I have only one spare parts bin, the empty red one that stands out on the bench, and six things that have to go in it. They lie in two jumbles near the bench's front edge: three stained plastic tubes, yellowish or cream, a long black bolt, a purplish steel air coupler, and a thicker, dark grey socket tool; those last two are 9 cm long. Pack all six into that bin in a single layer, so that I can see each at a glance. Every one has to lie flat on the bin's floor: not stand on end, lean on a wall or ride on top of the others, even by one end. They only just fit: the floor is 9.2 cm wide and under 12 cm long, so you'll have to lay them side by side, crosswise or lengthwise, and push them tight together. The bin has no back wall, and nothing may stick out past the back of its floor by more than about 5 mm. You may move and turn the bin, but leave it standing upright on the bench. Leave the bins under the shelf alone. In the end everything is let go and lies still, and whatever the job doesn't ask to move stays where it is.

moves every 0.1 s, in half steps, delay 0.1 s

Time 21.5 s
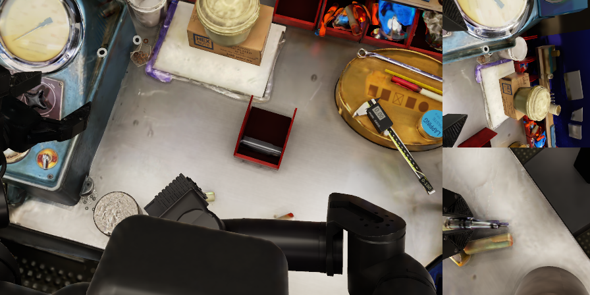C572 R492784302512599509435501576017e561695269 L441723348546559567584495446103e418711231

R526452546506488504490
R551446576510482505504
R560438592511476509500
R574436606512476511490
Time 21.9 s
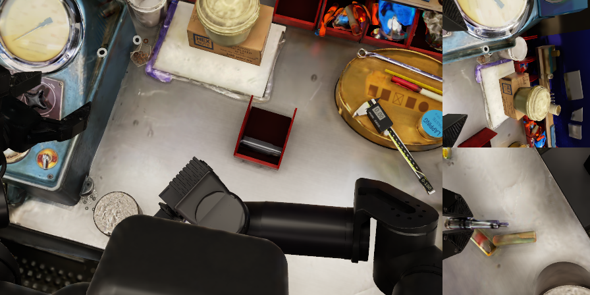C572 R500775313506599515425495566017e571688272 L441723348546559567584495446103e418711231

R577436609511476509490e580440505
R580448612511474509504e566442501
R580462614510474511500
R588478618510476511490
